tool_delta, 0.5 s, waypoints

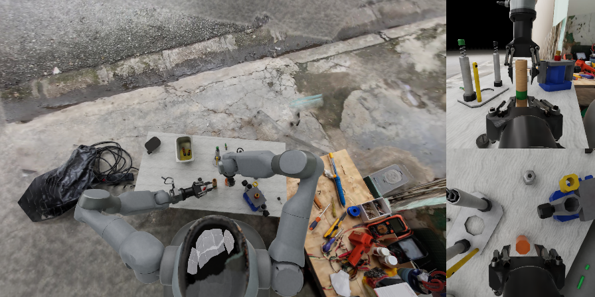R 47 1262 342, 0 100 1, 32 1 -95, 56. L -33 1268 317, 92 21 34, 35 -1 -94, 25. Camera 1553, 1 92 39, 100 -1 0

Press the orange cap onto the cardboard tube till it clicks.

R499499514500500500499 L500500500500500500475
